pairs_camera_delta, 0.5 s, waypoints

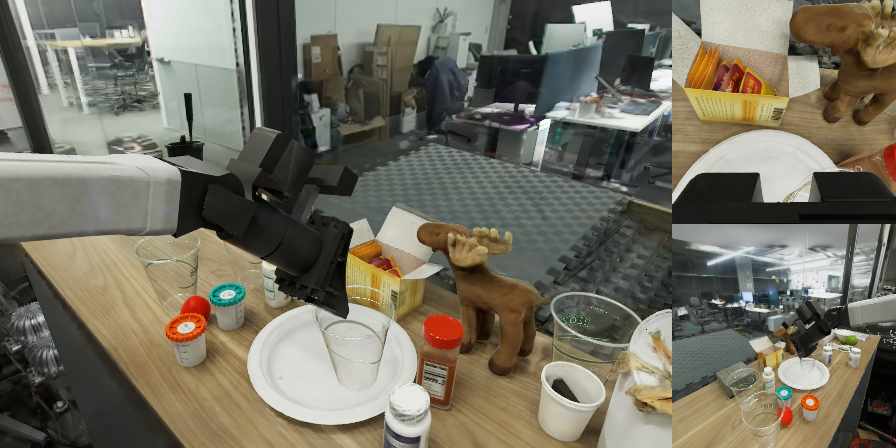R 3 110 546, 64 42 65, 68 11 -73, 7. Camera 426, 0 -89 -45

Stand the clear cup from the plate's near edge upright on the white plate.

position x=+2 y=+6 z=+0 rotation rx=+0.1 ry=-0.1 rz=+0.3 grip=+19
